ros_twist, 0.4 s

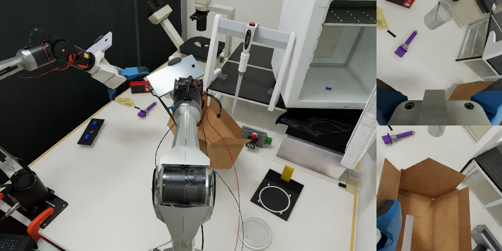R 401 -56 223, 55 42 -72, 78 -57 26, 2. L 425 163 221, 66 -24 -71, 41 -68 61, 45. Camera -208 -416 820, 63 35 -69, 48 -88 -1

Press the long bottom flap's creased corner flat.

right_twist: {linear: {x: 0.002, y: 0.000, z: -0.001}, angular: {x: 0.00, y: 0.00, z: -0.01}}
right_gripper: {position: 0.000}
left_twist: {linear: {x: 0.000, y: 0.000, z: 0.000}, angular: {x: 0.00, y: 0.00, z: 0.00}}
left_gripper: {position: 0.046}
